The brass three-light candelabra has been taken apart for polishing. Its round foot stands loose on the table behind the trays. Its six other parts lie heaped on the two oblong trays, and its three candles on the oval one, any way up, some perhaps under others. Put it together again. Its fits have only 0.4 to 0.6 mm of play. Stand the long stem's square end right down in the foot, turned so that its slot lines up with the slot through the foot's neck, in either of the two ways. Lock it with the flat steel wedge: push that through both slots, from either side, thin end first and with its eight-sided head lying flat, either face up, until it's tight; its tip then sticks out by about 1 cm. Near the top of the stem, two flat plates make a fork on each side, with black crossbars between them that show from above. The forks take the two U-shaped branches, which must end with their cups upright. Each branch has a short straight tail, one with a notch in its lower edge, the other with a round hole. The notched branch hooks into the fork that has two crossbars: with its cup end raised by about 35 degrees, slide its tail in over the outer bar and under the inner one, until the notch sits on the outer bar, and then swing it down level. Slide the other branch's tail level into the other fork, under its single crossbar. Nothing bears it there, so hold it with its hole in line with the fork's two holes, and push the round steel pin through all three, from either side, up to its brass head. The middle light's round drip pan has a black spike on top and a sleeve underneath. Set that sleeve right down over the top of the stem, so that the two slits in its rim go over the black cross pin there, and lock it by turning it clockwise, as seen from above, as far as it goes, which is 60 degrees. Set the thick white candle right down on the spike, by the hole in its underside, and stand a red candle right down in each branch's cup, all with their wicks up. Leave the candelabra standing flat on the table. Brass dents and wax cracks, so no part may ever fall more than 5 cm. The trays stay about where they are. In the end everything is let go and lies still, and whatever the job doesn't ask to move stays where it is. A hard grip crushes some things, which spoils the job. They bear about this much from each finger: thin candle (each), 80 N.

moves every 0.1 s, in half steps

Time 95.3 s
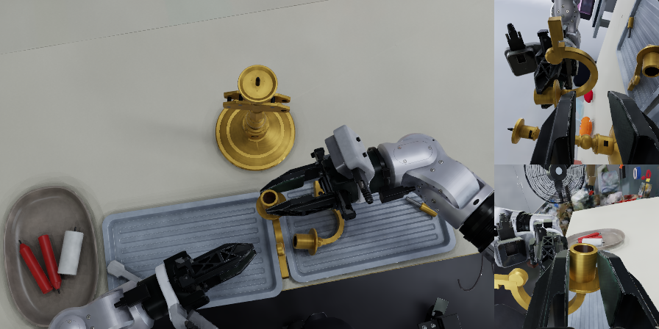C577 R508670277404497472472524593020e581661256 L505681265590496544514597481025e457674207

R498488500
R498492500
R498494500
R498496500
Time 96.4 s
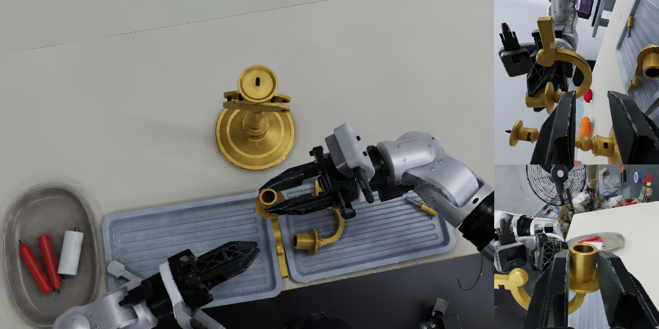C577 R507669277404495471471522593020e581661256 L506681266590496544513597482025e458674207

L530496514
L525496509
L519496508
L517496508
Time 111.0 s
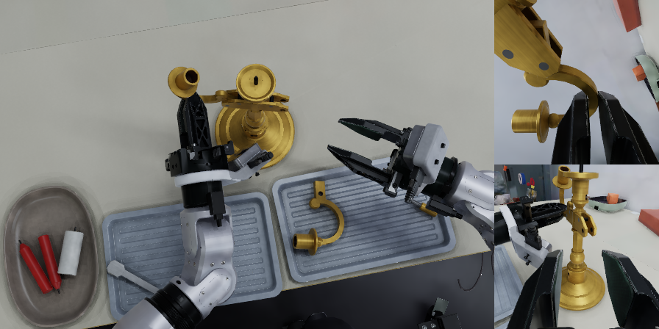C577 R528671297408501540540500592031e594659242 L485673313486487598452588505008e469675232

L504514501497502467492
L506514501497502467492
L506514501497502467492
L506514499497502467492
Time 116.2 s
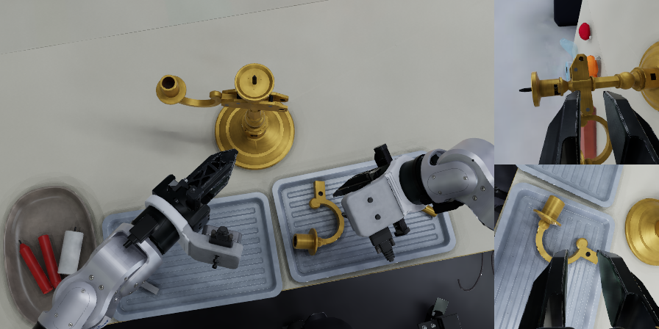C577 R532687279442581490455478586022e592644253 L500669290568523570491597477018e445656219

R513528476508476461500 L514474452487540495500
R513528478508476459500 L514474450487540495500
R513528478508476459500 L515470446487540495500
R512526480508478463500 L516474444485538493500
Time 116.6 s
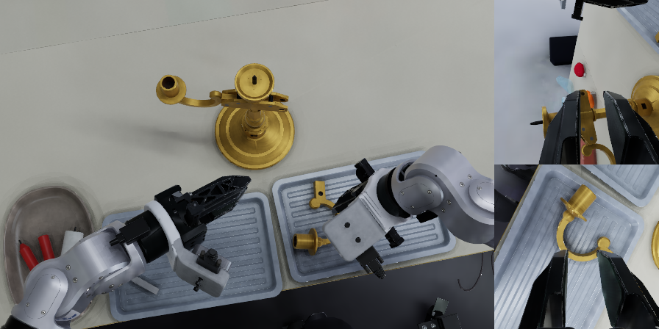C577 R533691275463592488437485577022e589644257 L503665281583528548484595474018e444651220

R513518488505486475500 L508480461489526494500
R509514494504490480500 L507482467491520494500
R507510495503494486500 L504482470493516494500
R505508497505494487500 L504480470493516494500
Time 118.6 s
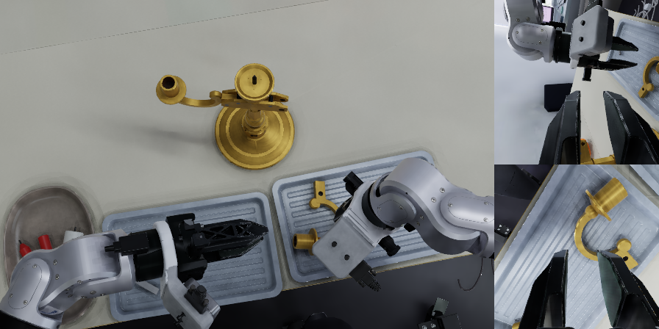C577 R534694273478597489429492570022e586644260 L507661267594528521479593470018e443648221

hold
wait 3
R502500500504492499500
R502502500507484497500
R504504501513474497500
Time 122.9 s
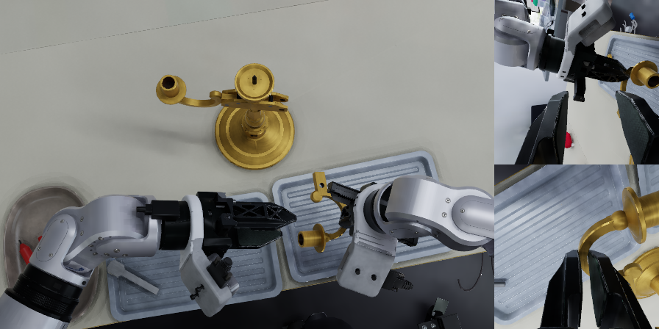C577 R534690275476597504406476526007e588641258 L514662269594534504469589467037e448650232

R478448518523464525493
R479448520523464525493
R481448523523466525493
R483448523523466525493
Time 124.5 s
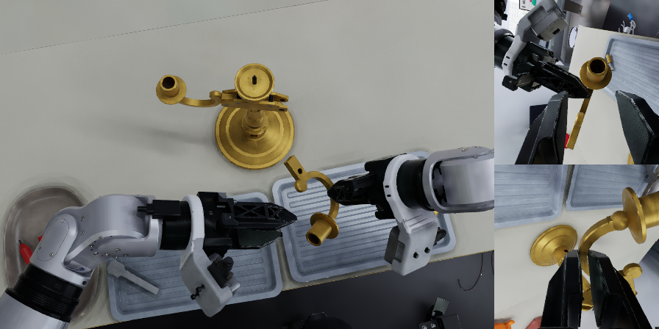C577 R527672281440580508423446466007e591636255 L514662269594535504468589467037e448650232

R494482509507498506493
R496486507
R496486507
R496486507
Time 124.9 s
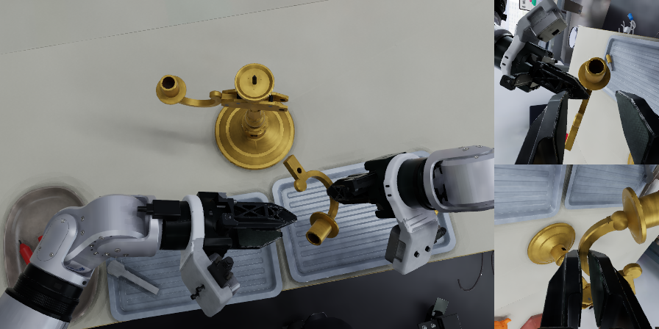C577 R527672282440579508424446465007e591636255 L514662269594535504468589467037e448650232

R496486507
R497488505
R499492506
R500496502
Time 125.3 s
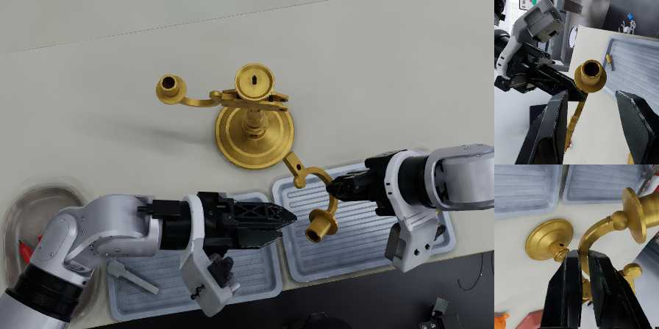C577 R527671282439579509424445464007e591636255 L514662269594535504468589467037e448650232

hold
hold
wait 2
L510504500
L520508500
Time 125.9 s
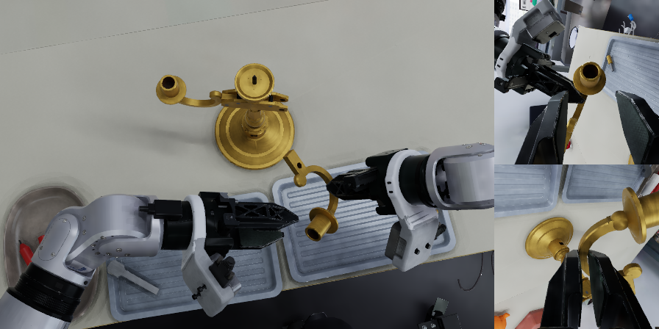C577 R527670283439578510424445464007e591636255 L515662269594534504469589467037e448650233

L528512502
L528516502
L522514502
L520512502
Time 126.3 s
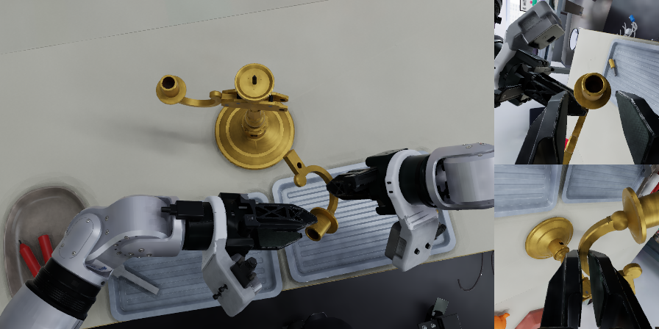C577 R527670283439578510424445464007e591636255 L520664269594534504469589467037e450652234

L516512501
L516510501
L512510502
L514510501
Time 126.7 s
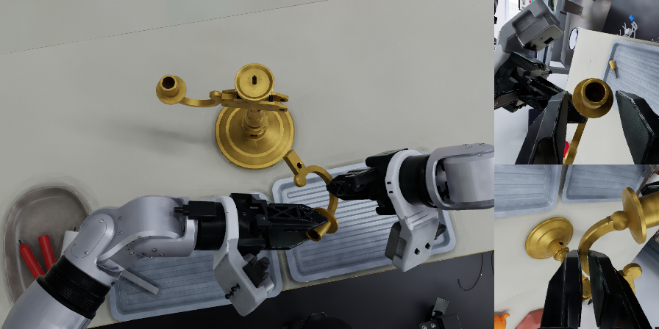C577 R527670282439578510424445465007e591636255 L522665269594535504469589466037e451653235

L514510501
L510508500
L504506501
L500504500
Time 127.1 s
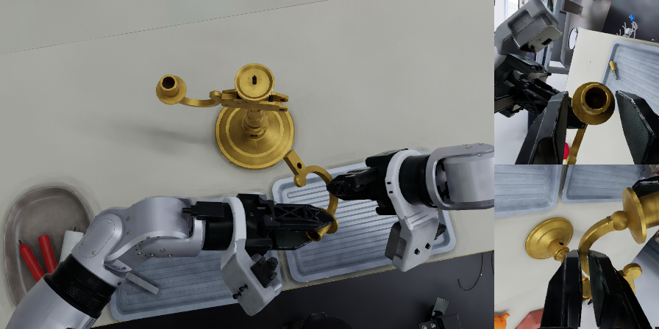C577 R527670282439578510424445465007e591636255 L524666269594535504468589466037e451654236

L500502500500502502489
L500502500500502502489
L500502500500500500475
L500502502500500500480
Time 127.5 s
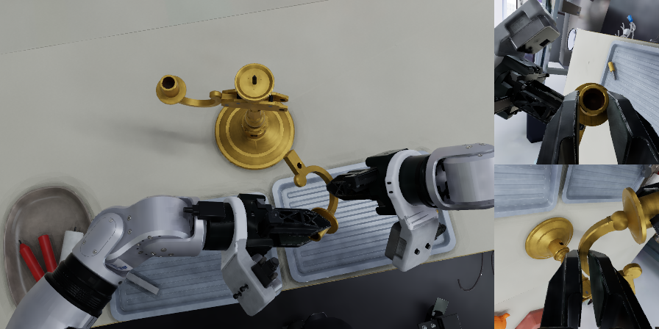C577 R527670282439578510424445465007e591636255 L524666269593535503468588467020e452654236

L500500502500500500489
L500500502500500500489
L500500502500500500489
hold
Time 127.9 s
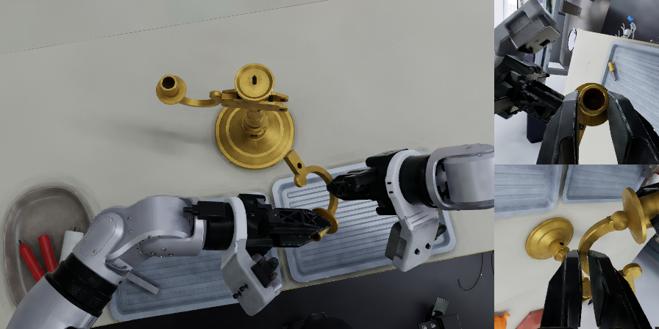C577 R527670282439578510424445465007e591636255 L524666269594535503468589467020e452654236

hold
hold
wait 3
R500500500500500500514
R500500500500500500511
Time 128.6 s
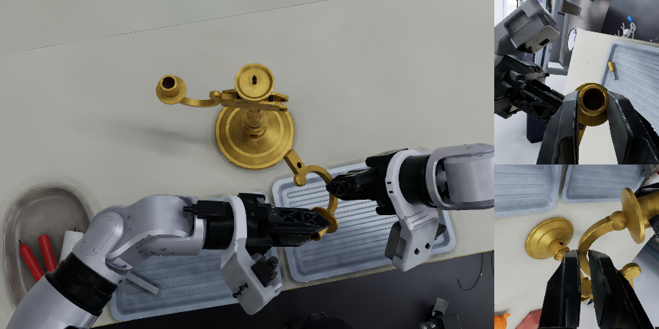C577 R527670282438578510424445465013e591636255 L524666270593536503467588466020e452654236

R500500500500500500509
L501494496
L501496496
L500496498
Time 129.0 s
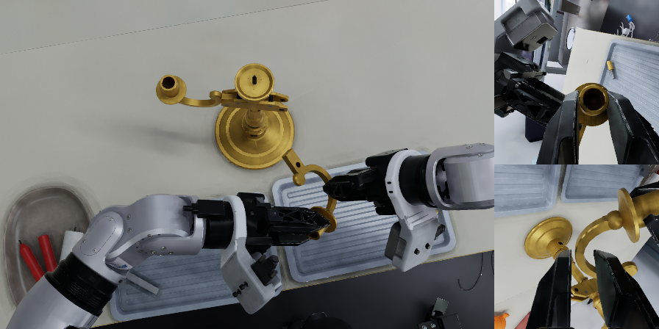C577 R527670282438578510425445465017e591636255 L524667270593536503467588466020e452654236

L500496498
L500496498
hold
hold
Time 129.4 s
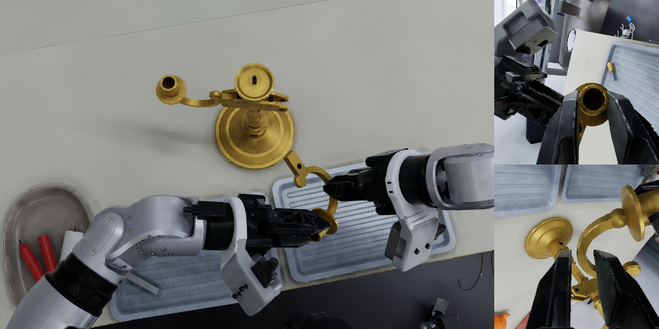C577 R527670283438578510424445465017e591635255 L524666269593536503467588467020e452654236

hold
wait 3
R506490499 L503482515498492502490
R515482497 L506464530496484501490
R523470497498500502500 L509446545491476502490
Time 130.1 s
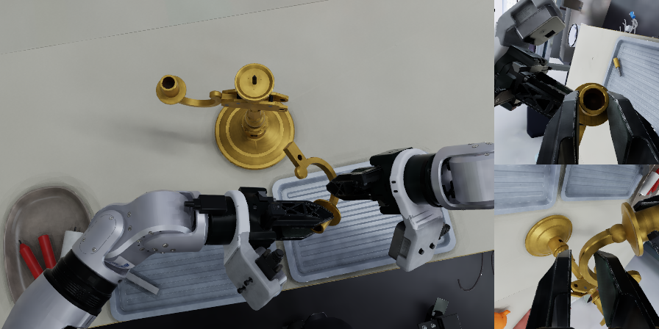C577 R527669283438578510424445465017e591635254 L525663271593536506468588465020e451652237

R529466496496502501500 L509438553489472504490
R528474492494500501500 L505444554489470502490
R529484488487502503500 L503442564487466501490
R531492486481504504500 L501440576485460501490
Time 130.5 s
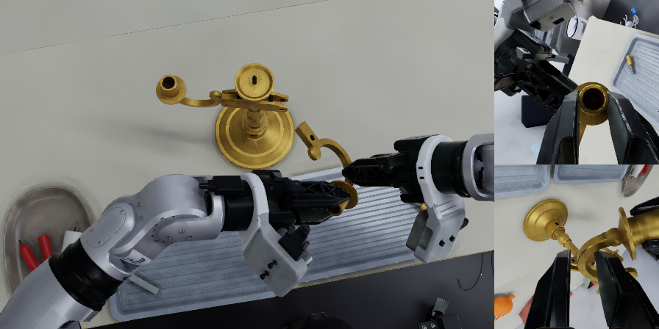C577 R531660286434573514426439471018e593631252 L528654276591540511468584455020e453647241

R526498483481500502500 L497446573490462500490
R521510480474500507500 L494446578486458497490
R515518479469502512500 L494442589484452497490
R515520479461506519500 L498438598480448496490
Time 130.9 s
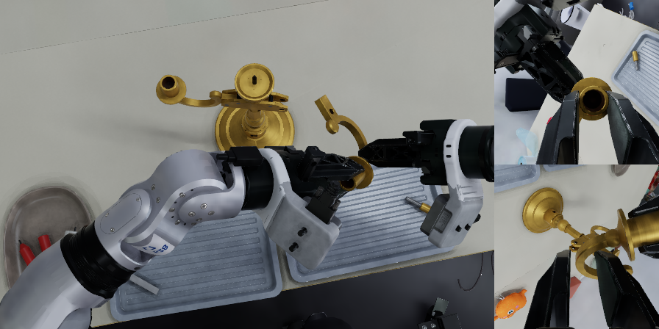C577 R535656289428567516431429485018e594630250 L531649281586548516470574440020e457642246

R513524476459506518500 L497440602479444494490
R512528472459504518500 L495446601479444494490
R509530467459502518500 L493450603481444492490
R507532465459498518500 L493462601481446492490
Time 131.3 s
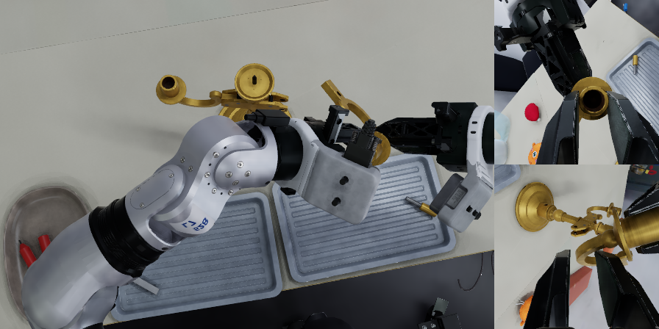C577 R537655293420558518442419506019e595631249 L535647287582555517476559423020e463637252

R504532462459496520500 L492468600481446492490
R502532460459496522500 L490480596481446494490
R499530457461494523500 L489492592480448496490
R497526456463494523500 L490504586480452498490
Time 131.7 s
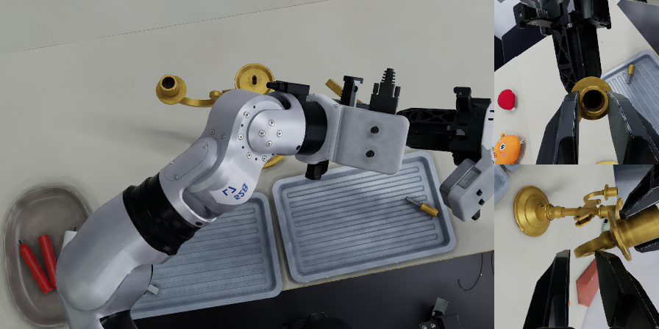C577 R541658296414548521460414532019e596633248 L539649293578561514488536408020e472634256

R494522458464494525500 L491512584482454500490
R492516460464496527500 L492528576481456502490
R489510463467496530500 L491540572479458504490
R485504464469496532500 L491554563478462508490
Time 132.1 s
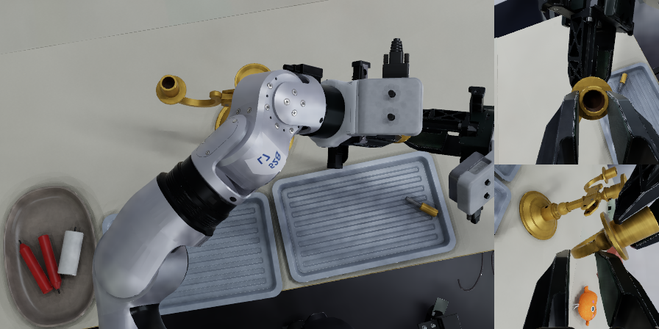C577 R545663297412542523476419554019e596635247 L543654296577564509499515401020e480634258

R482496468472496537500 L492566558476466509490
R479488471475498540500 L485568552480470510490
R477478475479500543500 L476568546483472513490
R475470481483500543500 L464552544493476513490
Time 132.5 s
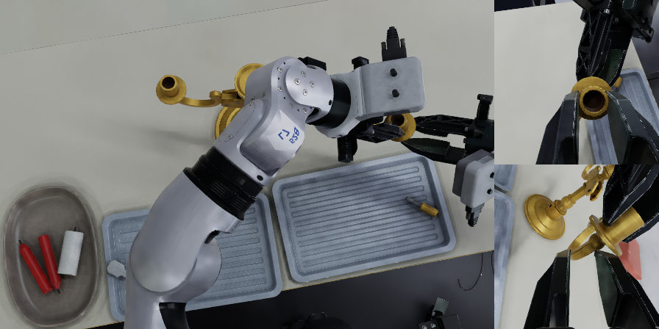C577 R546668296409533525493429570018e597637246 L544662301575566508510500401020e486635259

R475466483482502545500 L457544538497480514490
R493480507478516538500 L478524506496498507490
R514512519468526526500 L494508499501502506490
R513514517468526526500 L496506501501502506490
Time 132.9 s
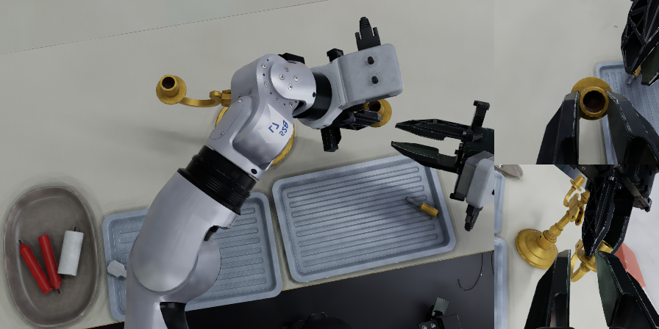C577 R544665296405516528513439578018e597639246 L540666304573568512517499401020e486637259

R513516517468526526500 L496506501501502506490
R515518517468526526500 L496506501503502505490
R515518517468524526500 L496502501503502505490
R515520515468524526500
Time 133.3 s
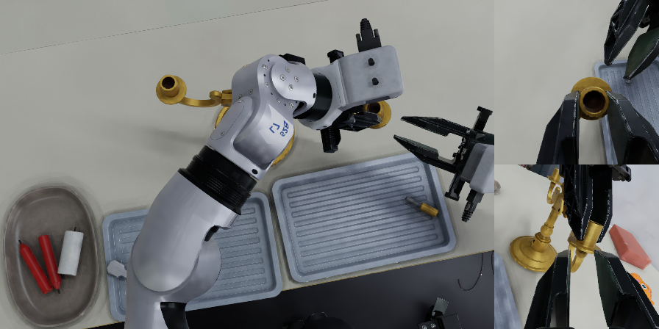C577 R546667299409507540533457584018e597642245 L540667304572568511516499401020e486637259

R515522515466524526500 L496504501
R515524515466526526500
R513524515468524524500
R511520508478516516500
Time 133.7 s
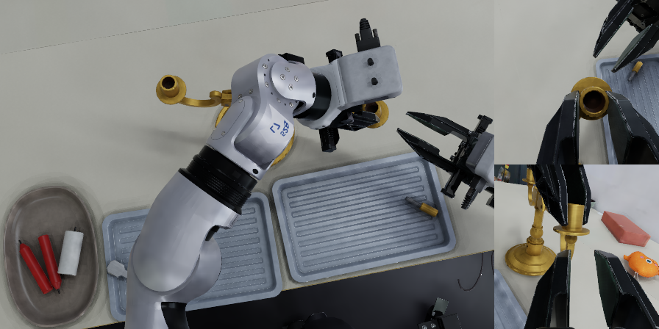C577 R548670301414502551549478584018e597644245 L540667304571569511516500401020e487637259

R509518506481514512500
R509518506482514510500
R509520506479514514500
R507518504485510511500
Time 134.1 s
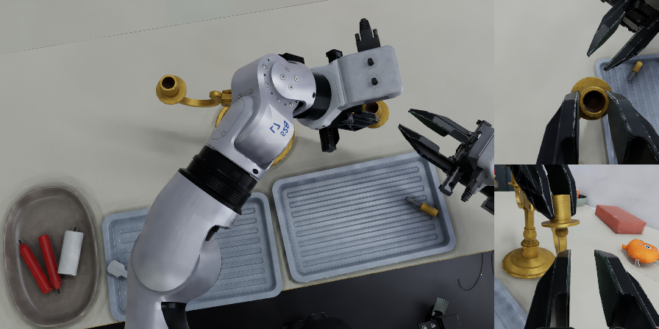C577 R549672303418500557557491581018e597645244 L540667304571569511516500401020e487637259

R507518504486510509500
R507518504484510509500
R506514501486508507500
R502512498491504504500
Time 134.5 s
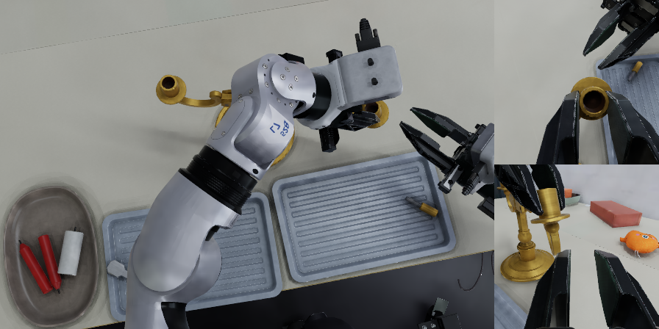C577 R550673304421500561561499579018e597646244 L540667304571569511516500401020e487637259

R501508496
R501508496
R501508496
R501508496
R501506496
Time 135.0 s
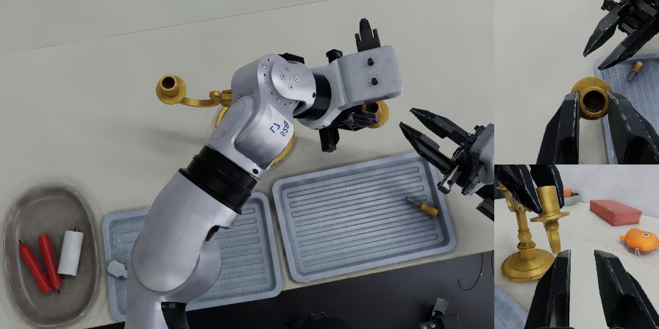C577 R550674304421500562562500579018e597646244 L540667304571569511516500401020e487637259

R501504496
hold
hold
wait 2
L500500500498496508490
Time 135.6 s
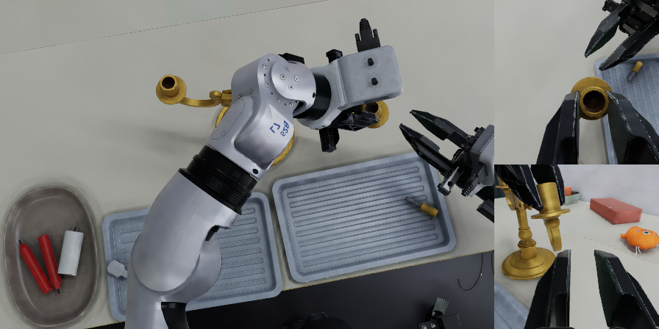C577 R550675303421501562562501579018e597646244 L540667304571569511516500401020e487636259

L498502500497492516490
L496504499494486527490
L492508498491482533490
L490510500492482531490
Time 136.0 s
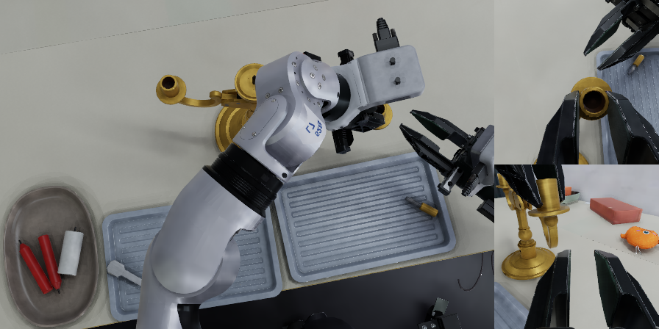C577 R550675303421501562562501579018e597646244 L540666303560579513521500402020e492632258

L485512503490482527490
L487510503494488517490
L487508505498492510490
L489506506499496504490
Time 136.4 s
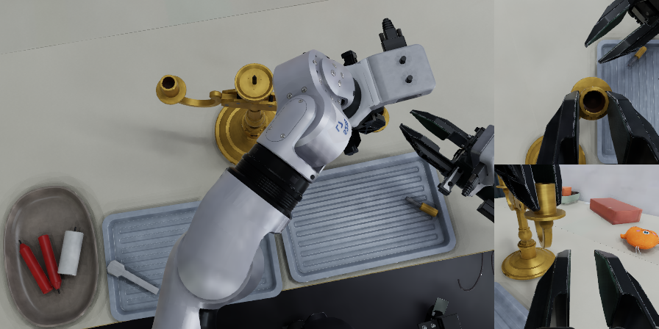C577 R550675303421501562562501579018e597646244 L540667303552584513526499403020e497630257

L491504504
L493504505
L493504503
L493504503
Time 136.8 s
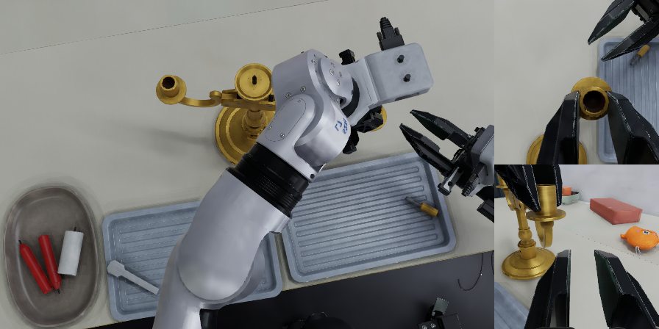C577 R550675303421501562562501579018e597646244 L539667304552584514527499404020e497630257

L496502501
hold
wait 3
L494502501
L489502502500498502490
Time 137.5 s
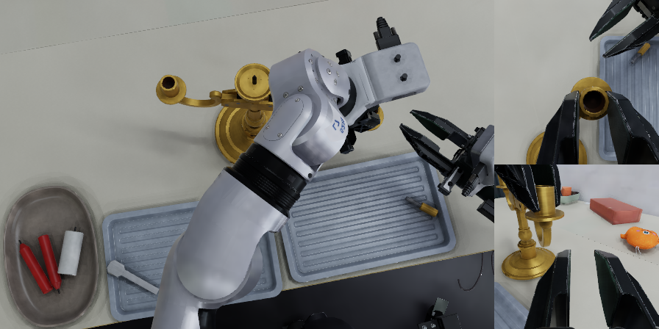C577 R550675303421501562562501579018e597646244 L538668304551585514527499404020e497630257

L487500501
L490500500502500502490
L487500501
L492500498
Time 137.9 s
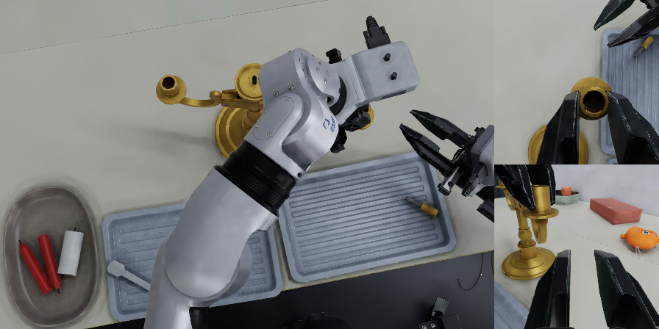C577 R550675303421501562562501579018e597646244 L536668304550585514528499404020e494630258

L496498499
L496498501
L496498501
L496500501
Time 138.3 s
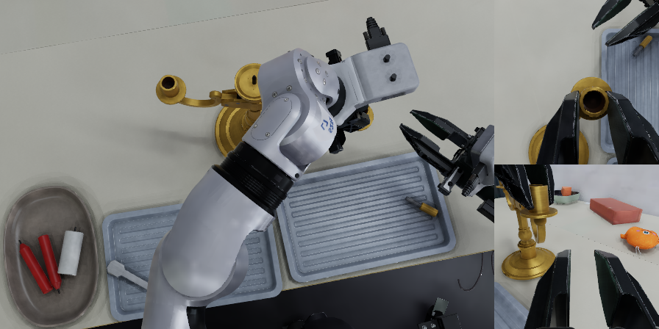C577 R550675303421501562562501579018e597646244 L536668304550585514527500404020e493630258

L496500499
L496500499
L496500497
L495498497
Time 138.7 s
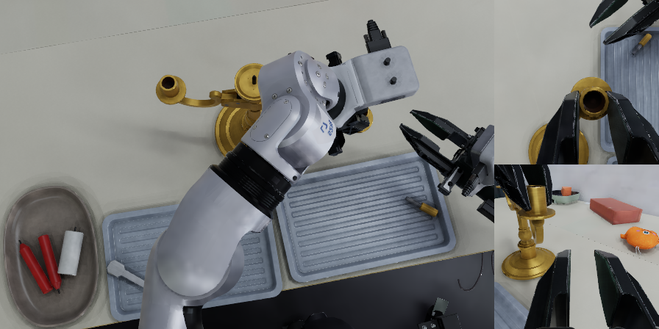C577 R550675303421501562562501579018e597646244 L535668303550586514526500404020e492630258

L495498497
L498496498
hold
L498496500498494500490
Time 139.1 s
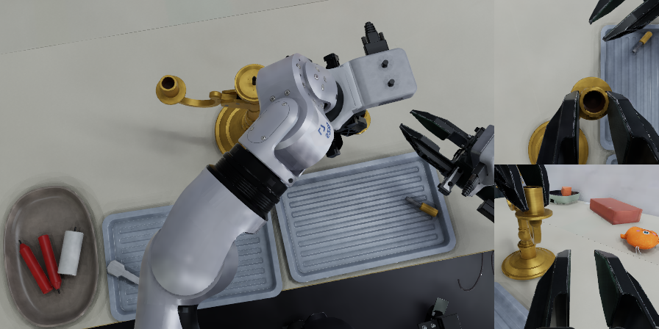C577 R550675303421501562562501579018e597646244 L535668303549586514527501404020e491631258

L498496508498488500490
L499496514498480498490
L500496512500484498490
L501496513500484498490
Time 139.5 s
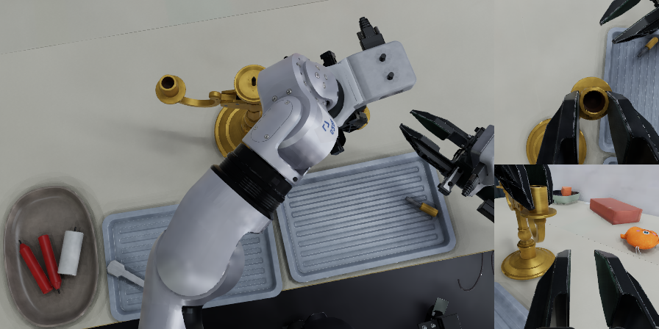C577 R550675303421501562562501579018e597646244 L534668304548586518534500406020e493630258

L501498515500484500490
L503498517500480500490
L504496511500488498490
L505496505
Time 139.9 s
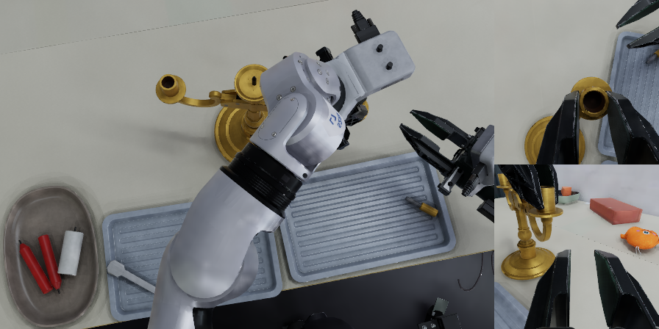C577 R550675303421501562562501579018e597646244 L534668307546586522544499410020e495630258

L506494501
L506496499
L508496500
L509496498
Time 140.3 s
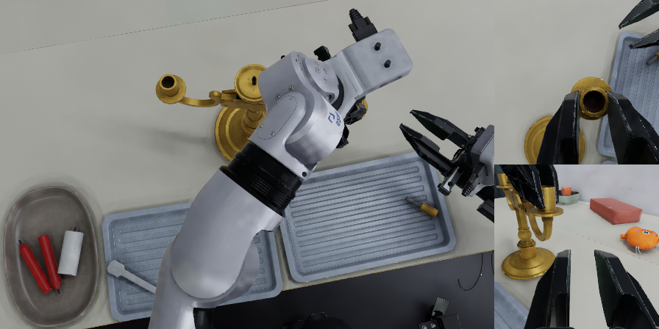C577 R550675303421501562562501579018e597646244 L534668307546586522544499410020e496630258

L506496499
L502496498
hold
hold
